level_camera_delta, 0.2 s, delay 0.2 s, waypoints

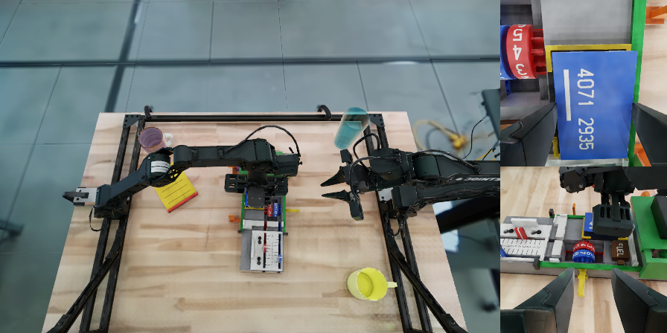R 205 741 269, -85 53 -2, -1 1 100, 26. L 8 860 303, -4 100 -8, -100 -3 6, 53. Camera 937, -1 91 42, 100 1 0

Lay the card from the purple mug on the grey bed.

R499500500500500499499 L503509500507501495459
